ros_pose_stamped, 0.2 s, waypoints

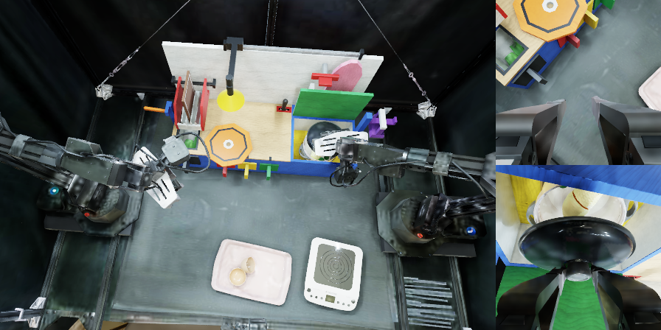R 229 -198 144, 59 15 -80, -23 97 1, 25. L 22 220 227, 28 -34 -90, -78 -63 -1, 25. Camera -230 26 990, 38 1 -93, 6 -100 1
right_pose: {position: {x: 0.2289, y: -0.1982, z: 0.1438}, orientation: {x: -0.106, y: 0.942, z: 0.042, w: 0.316}}
right_gripper: {position: 0.0250}
left_pose: {position: {x: 0.0221, y: 0.2197, z: 0.2271}, orientation: {x: 0.879, y: -0.419, z: 0.206, w: 0.094}}
left_gripper: {position: 0.0253}

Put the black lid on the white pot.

right_pose: {position: {x: 0.2283, y: -0.1964, z: 0.1335}, orientation: {x: -0.120, y: 0.941, z: 0.042, w: 0.314}}
right_gripper: {position: 0.0000}
left_pose: {position: {x: 0.0221, y: 0.2198, z: 0.2271}, orientation: {x: 0.879, y: -0.420, z: 0.206, w: 0.094}}
left_gripper: {position: 0.0263}
